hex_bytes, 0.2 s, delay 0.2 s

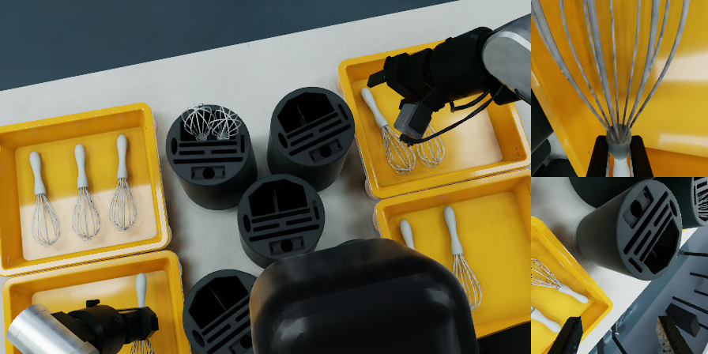R 208 835 343, -52 85 8, -79 -51 35, 63. L -234 1025 -31, 25 96 12, -96 26 -9, 13. Camera 1097, 0 97 23, 100 0 0

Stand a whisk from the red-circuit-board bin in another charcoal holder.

762657A9DA527DB4C5000800800800800800800FFF
